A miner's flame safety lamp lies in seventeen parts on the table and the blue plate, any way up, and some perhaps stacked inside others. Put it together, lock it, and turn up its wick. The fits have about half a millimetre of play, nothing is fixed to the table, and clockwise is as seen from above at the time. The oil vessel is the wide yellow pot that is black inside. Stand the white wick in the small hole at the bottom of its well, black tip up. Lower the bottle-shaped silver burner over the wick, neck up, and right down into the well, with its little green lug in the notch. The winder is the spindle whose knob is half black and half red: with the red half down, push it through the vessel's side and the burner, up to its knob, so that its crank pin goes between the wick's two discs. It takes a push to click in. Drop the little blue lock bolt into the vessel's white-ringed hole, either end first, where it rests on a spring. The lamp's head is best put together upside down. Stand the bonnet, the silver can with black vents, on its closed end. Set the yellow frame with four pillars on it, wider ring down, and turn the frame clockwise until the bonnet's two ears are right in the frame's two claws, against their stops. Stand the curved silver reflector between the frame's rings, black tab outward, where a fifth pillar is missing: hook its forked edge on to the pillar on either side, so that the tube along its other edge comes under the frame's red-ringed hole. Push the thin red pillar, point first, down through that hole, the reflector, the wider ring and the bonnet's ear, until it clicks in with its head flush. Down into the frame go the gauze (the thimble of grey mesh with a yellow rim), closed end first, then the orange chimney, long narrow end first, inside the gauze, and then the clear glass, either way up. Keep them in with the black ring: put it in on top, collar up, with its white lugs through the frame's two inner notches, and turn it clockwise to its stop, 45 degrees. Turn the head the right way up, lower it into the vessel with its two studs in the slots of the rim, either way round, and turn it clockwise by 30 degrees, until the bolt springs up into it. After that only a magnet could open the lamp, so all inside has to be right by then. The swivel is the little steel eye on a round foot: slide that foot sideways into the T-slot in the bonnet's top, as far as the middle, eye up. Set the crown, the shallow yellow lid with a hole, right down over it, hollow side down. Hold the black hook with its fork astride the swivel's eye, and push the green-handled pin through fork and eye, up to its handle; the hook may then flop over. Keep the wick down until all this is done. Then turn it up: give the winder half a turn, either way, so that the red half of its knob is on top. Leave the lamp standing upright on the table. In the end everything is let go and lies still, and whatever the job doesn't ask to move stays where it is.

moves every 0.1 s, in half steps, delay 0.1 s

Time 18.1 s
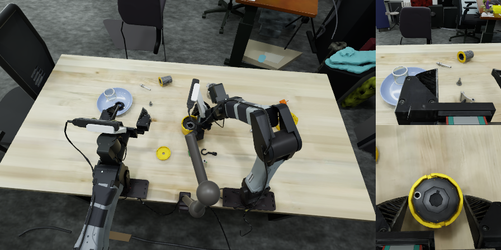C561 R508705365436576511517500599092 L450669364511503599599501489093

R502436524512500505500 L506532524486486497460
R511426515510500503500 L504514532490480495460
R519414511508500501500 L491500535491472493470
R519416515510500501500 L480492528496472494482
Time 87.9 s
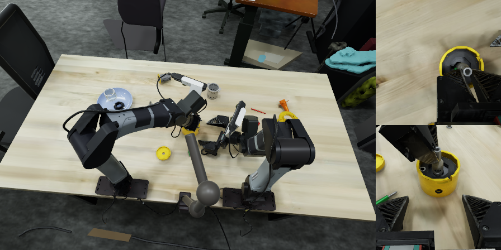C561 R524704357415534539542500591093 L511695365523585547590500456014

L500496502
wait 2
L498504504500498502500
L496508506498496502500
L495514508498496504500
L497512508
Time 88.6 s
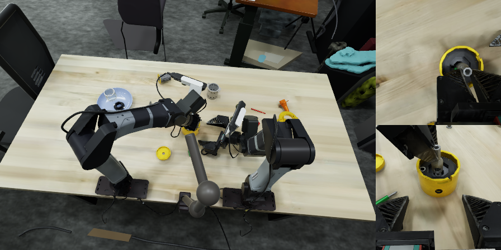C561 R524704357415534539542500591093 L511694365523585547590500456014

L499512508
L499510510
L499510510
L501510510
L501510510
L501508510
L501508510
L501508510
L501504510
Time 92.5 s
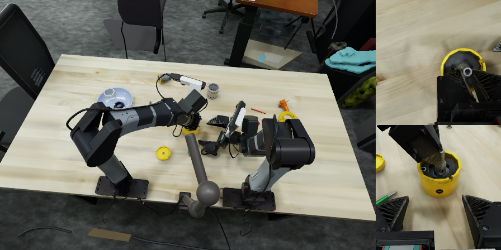C561 R524704357415534539542500591093 L511696367521586547592499461014

L496510494
L496510494
L491514493494500504500
L489516489494500506500
L487516487492502507500
L485518485493500509500
L485518485493502509500
L483520483491502509500
L483520483491500509500
L485518483493500509500
L489516487492502507500
L491514491494502504500
L497516492496506506500
L501518490499510508500
L501518490499510508500
L497518492499508508500
L495520492496508506500
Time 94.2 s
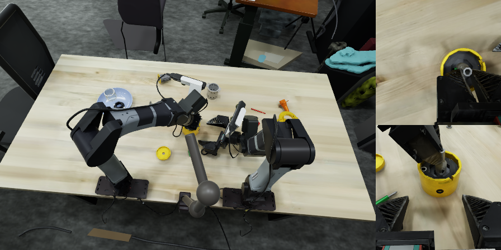C561 R524704357415534539542500591093 L511696367521585548592500460014

L495518492496506506500
L495520492496506506500
L495518490496504506500
L495520490496504506500
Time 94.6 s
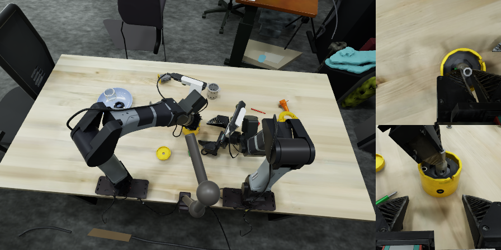C561 R524704357415534539542500591093 L511696367521585548591500459014

L493520492496504506500
L493518492496504506500
L498502496498504500500
L502486502500504496500
L500490498498504498500
L500492494496506500500
L497494492496508502500
L497494492496510502500
L497494492496508502500
L497494492496506502500
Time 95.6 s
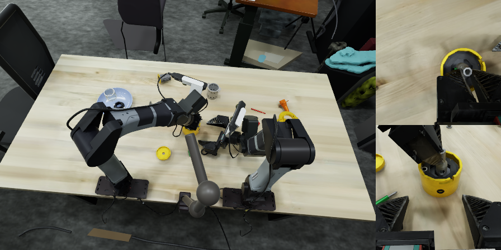C561 R524704357415534539542500591093 L511696367521585548591501458014

L495494492496506500500
L497494492496504500500
L495494492496504500500
L495494492496504500500
L495494492496504500500
L498494494
L500494494
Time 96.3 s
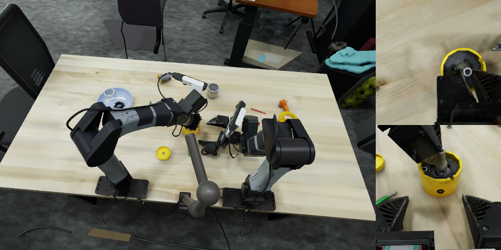C561 R524704357415534539542500591093 L511696367522586547590501456014

L502492498
L504488502
L504488502
L504488502
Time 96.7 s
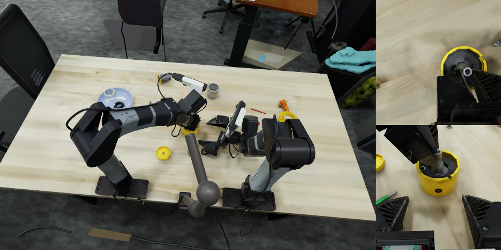C561 R524704357415534539542500591093 L510697365521587545590501456014

L504490502
L504490502
L504490502
L504490502
L504492504
L504494504
L502494504
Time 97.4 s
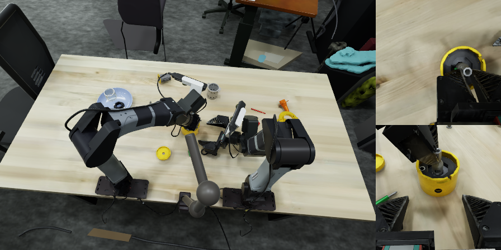C561 R524704357415534539542500591093 L510696365521587545590501455014

L502496504
L502496504
L502496504
L502496504
L502496504
L502510502498500502500
L500524502496500506500
L502524502497504508500
L502522502499508510500
L500526502497508510500
L500528500497506510500
L500532500495504510500
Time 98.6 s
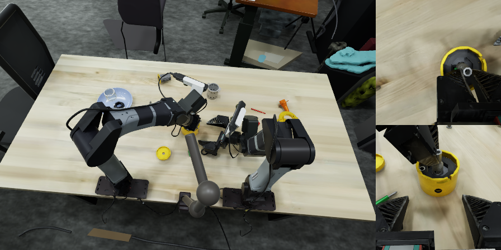C561 R524704357415534539542500591093 L510697365521587545589503454014

L498534498495502508500
L498534498495502508500
L496536498493502511500
L496536498493502511500
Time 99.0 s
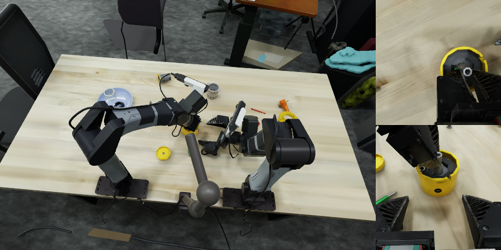C561 R524704357415534539542500591093 L510698365520588544588503453014

L496534496495502508500
L496512496498502504500
L498490498502502498500
L498492498
L498492498
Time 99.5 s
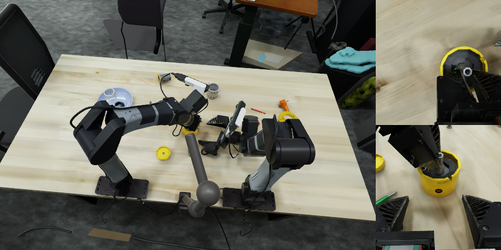C561 R524704357415534539542500591093 L511698366520588544588503453014

hold
L498504498
L498506498
L496506498
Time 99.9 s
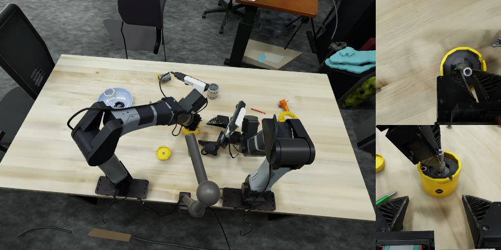C561 R524704357415534539542500591093 L511697366521587545588503453014

L496506498
L496506498
L498506498
L498506498
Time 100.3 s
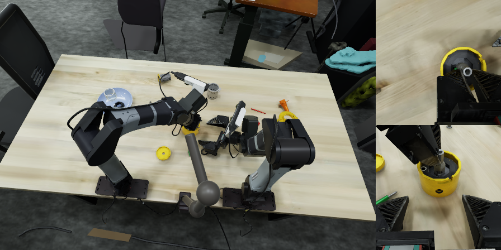C561 R524704357415534539542500591093 L511697366521587544588503452014

L498506498
L498506498
L498506498
L498504498
L498504498
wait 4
L492514495498498504500
L485524489496498506500
L481530487495498508500
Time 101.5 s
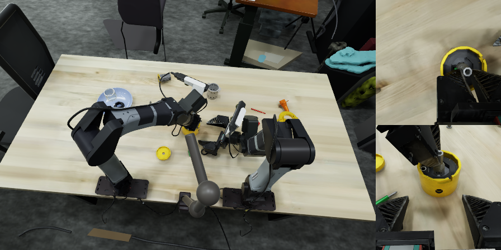C561 R524704357415534539542500591093 L511698366521587544588503452014

L483524489495498508500
L485524491496496504500
L485528491496494502500
L490526495496492500500
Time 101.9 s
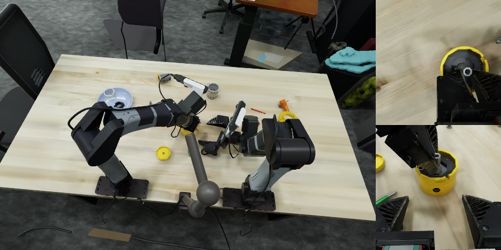C561 R524704357415534539542500591093 L510700365521588544588503452014

L494518498498490498500
L498514502500492498500
L502512506500492496500
L505510508502494496500
